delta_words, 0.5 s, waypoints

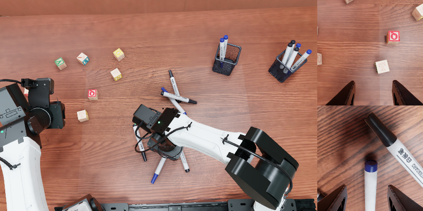R -2 855 162, -4 100 -9, 90 0 -43, 40. L -319 712 259, -1 83 56, 100 -1 2, 36. Camera 896, -3 94 35, 100 3 0

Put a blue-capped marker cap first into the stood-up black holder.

R right 3 down 40 near 6 cw 1 tipright 2 open 1 L right 0 tipaway 0 open 1
